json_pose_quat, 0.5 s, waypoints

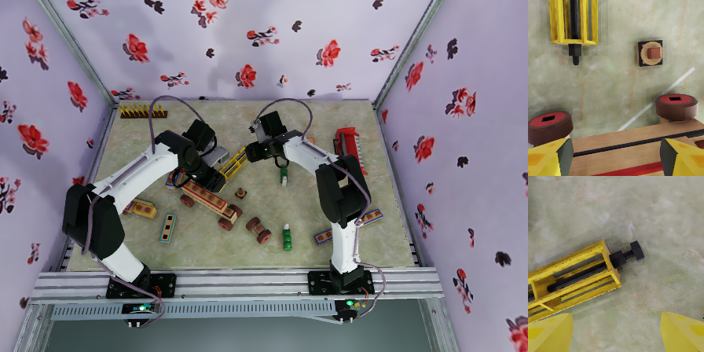R 443 -52 74, 42 39 -82, 49 -86 -16, 57. L 295 98 124, 9 -26 -96, -62 -77 15, 58. Camera -121 -44 912, 48 -3 -88, -2 -100 2
{"right": {"position": [0.443, -0.052, 0.074], "rotation": [0.147, -0.928, -0.221, -0.262], "gripper": 0.057}, "left": {"position": [0.295, 0.098, 0.124], "rotation": [0.108, 0.938, -0.320, 0.082], "gripper": 0.058}}

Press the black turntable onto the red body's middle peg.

{"right": {"position": [0.465, -0.098, 0.076], "rotation": [0.072, -0.974, -0.118, -0.182]}, "left": {"position": [0.294, 0.038, 0.094], "rotation": [0.042, 0.941, -0.319, 0.100], "gripper": 0.057}}
